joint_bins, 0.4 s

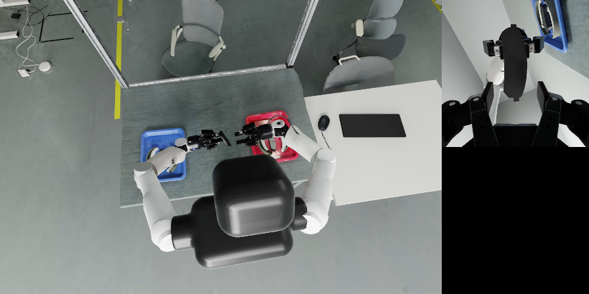R joints -47 -31 66 -67 -66 3 62, 403 -63 230, -8 99 -12, -36 -14 -92, 57. L joints -53 18 -92 -54 -91 25 56, 429 11 211, 8 -99 9, 28 11 95, 36. Camera -34 47 1260, 36 -2 -93, -11 -99 -2

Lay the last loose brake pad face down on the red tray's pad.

128 133 129 125 129 129 121 169 128 128 128 128 128 128 128 0
